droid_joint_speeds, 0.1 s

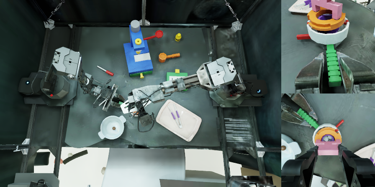R joints 13 33 -25 -1 81 -100, -113 32 100, 1 0 -100, 41 -91 1, 37. L joints -4 32 64 17 -81 2, -93 93 16, -36 -90 -25, -93 38 0, 16. Camera -300 20 983, 27 -1 -96, 1 -100 1

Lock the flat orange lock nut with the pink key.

[0.00, 0.02, -0.02, 0.00, 0.00, 0.00, 1.00, 0.00, 0.00, 0.00, 0.00, 0.00, 0.00, 1.00]
